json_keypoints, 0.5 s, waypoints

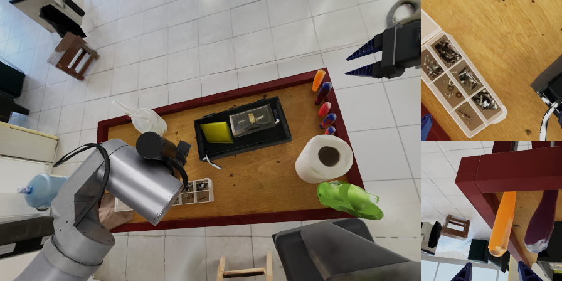R 484 -177 131, 40 55 -74, -89 42 -17, 39. L 339 366 196, 25 24 -94, 71 -71 1, 102. Camera 208 138 703, 33 20 -92, -25 -92 -29
{"right": {"points": [436.4, -242.2, 219.5, 510.5, -189.0, 136.1, 458.0, -164.5, 125.9]}, "left": {"points": [309.9, 337.6, 309.2, 382.6, 323.0, 196.8, 296.1, 409.3, 196.1]}}

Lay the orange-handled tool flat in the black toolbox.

{"right": {"points": [470.7, -241.9, 205.7, 524.9, -171.7, 119.7, 470.2, -151.4, 121.7]}, "left": {"points": [309.8, 337.4, 309.4, 382.9, 322.3, 197.0, 295.6, 409.5, 196.2]}}
